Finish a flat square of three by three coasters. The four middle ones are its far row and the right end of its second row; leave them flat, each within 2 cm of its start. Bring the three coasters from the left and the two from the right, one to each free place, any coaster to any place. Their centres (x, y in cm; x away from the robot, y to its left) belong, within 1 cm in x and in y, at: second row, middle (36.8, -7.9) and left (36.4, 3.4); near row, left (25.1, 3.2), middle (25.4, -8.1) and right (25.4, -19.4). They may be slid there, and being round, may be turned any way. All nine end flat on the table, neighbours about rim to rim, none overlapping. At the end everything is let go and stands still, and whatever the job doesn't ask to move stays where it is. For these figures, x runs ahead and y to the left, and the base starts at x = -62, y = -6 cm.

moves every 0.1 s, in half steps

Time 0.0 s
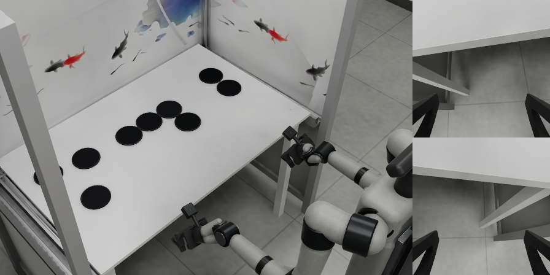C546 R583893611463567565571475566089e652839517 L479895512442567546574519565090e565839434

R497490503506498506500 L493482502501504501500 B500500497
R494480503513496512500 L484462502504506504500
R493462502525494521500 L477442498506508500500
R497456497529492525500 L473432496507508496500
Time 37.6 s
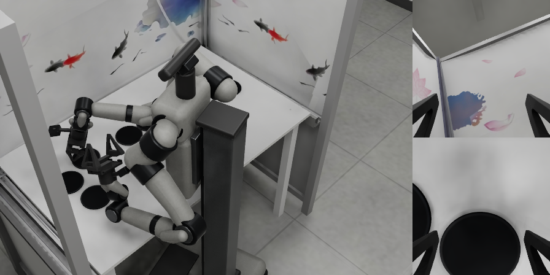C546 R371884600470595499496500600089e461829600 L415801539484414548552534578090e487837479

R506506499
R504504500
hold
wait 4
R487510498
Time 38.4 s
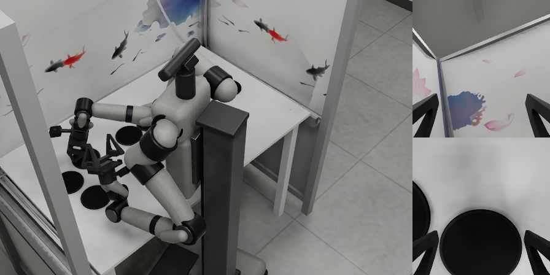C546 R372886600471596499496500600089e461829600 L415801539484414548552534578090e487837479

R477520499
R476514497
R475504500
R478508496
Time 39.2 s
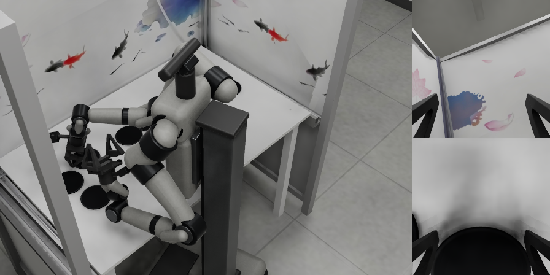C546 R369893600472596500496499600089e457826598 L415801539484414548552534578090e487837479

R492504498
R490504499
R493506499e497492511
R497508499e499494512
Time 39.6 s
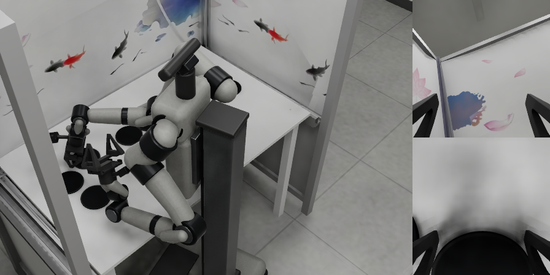C546 R368893599471596499497500600089e457826598 L415801539484414548552534578090e487837479

R500508500
R501508502
R501508502
R501508502
R501508502
R501508502
R501508502
R501508502
R501508502
R501508502
R501508502
R501508502
R501508502
R501508502
R501508502
R501498502
R501488502
R501490502
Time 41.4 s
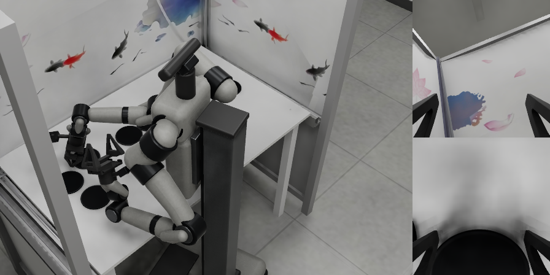C546 R368893600471596500497499600089e457826599 L415801539484414548552534578090e487837479

R498492496
R499496494
R499496494
R499498494
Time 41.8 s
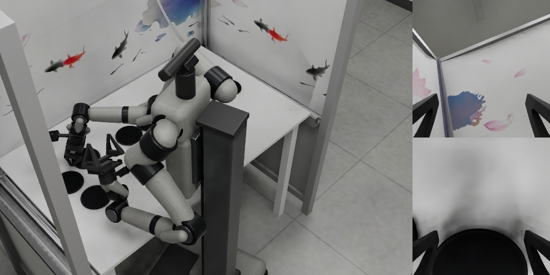C546 R368892600471596500497499600089e457826600 L415801539484414548552534578090e487837479

R500500496
hold
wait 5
R502506499
R504512500
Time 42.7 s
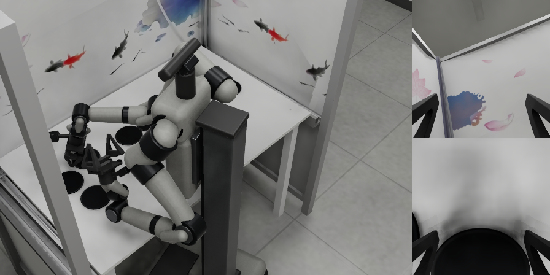C546 R368892600471596499496500600089e458826600 L415801539484414548552534578090e487837479

R512514501
R517514502
R525514500499502503500
R535518502
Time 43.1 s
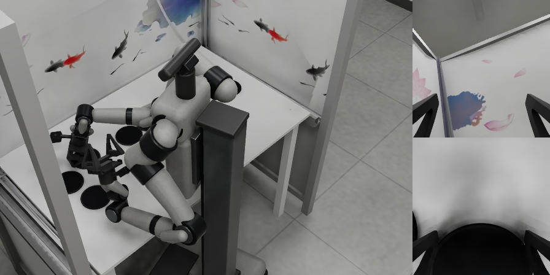C546 R370893600468595499497500600089e462829600 L415801539484414548552534578090e487837479

R547520502500504500500
R554520503500504500500
R566522501500504500500
R569520501500504500500
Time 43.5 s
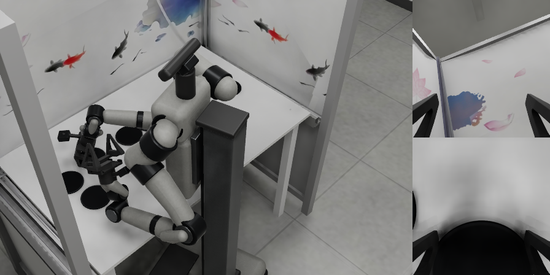C546 R377892600463593500499499600089e472835600 L415801539484414548552534578090e487837479

R571522500499506498500
R571522500499506498500
R572522498499506498500
R572524498499504498500
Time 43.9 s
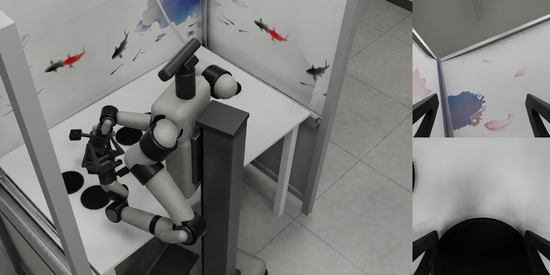C546 R387892600459591502502499600090e484841598 L415801539484414548552534578090e487837479

R571524500498504496500
R571524501499504494500
R572524498500502491500e556516481
R571524501500502491500e555512484
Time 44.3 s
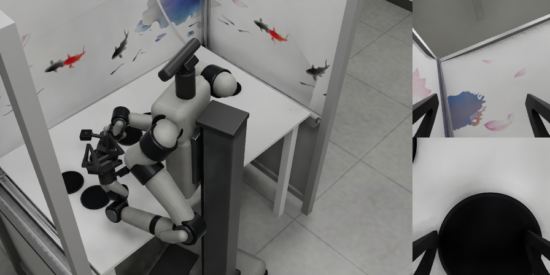C546 R396892599457590502504500600090e494844597 L415801539484414548552534578090e487837479

R571524501500498491500 B500502505
R572524502500496491500 B500502507
R573522504500492491500 B500502507
R571522500500490491500
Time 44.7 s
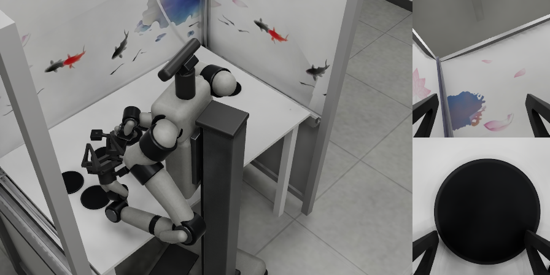C546 R406892600458591501500499600090e503844599 L415801539484414548553534578090e487837479

R569520501500486491500
R566520501497482490500
R564514504497478490500
R561512508501474490500
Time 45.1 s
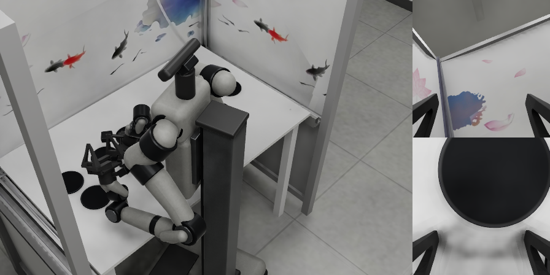C546 R417893600461592495487500599090e512840608 L415801539484414548552534578090e487837479

R559510513503470489500
R559510516504468486500
R560510522503466485500
R559508525504466486500e507418596
